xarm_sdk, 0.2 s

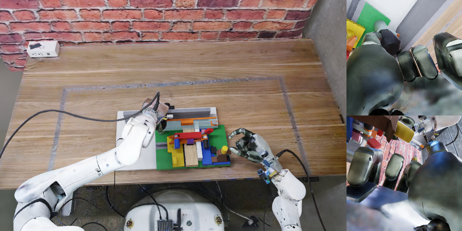R 391 -203 193, -1 87 49, -100 -1 0, 29, tips 41 -141 240, 43 -180 240, 32 -140 150, 53 -143 142, 67 -149 120. L 523 49 116, 1 -2 -100, 100 -9 2, 40, tips -9 142 239, -9 195 238, 4 149 142, 22 154 132, 41 162 118. Camera 0 22 1123, 48 -2 -88, -5 -100 0
right.set_servo_cartesian([391.2, -202.6, 192.9, -0.5, 60.5, 90.0])
right.set_gripper_position(262)
right.move_thumb(41.3, -140.9, 239.6)
right.move_index(42.7, -179.6, 239.9)
right.move_middle(31.6, -140.3, 150.0)
right.move_ring(53.2, -143.4, 142.3)
right.move_little(67.0, -149.2, 119.7)
left.set_servo_cartesian([523.1, 49.1, 116.2, 179.1, 1.2, 84.6])
left.set_gripper_position(356)
left.move_thumb(-8.8, 141.8, 239.5)
left.move_index(-9.1, 195.4, 238.2)
left.move_middle(4.1, 149.1, 142.0)
left.move_ring(22.1, 153.6, 132.4)
left.move_little(40.8, 162.1, 118.0)

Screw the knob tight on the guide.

right.set_servo_cartesian([391.2, -202.8, 193.1, -0.7, 60.4, 89.9])
right.set_gripper_position(274)
right.move_thumb(41.2, -141.5, 239.4)
right.move_index(42.8, -179.0, 239.7)
left.set_servo_cartesian([523.2, 49.2, 116.2, 179.1, 1.2, 76.6])
left.set_gripper_position(0)
left.move_thumb(-9.1, 141.1, 239.7)
left.move_index(-8.9, 194.8, 238.1)
left.move_ring(22.1, 153.5, 132.5)
